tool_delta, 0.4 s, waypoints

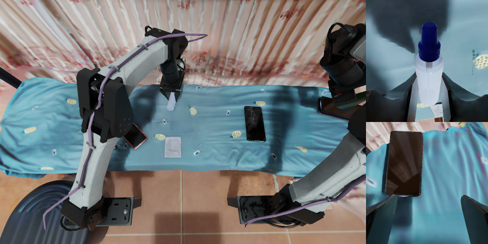R 561 425 293, 83 49 -26, -29 -2 -96, 86. L -43 527 362, 9 99 7, 97 -8 -21, 28. Camera 563, 0 91 42, 100 0 0

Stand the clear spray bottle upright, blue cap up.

R500500500500500500501 L519532460500542500483
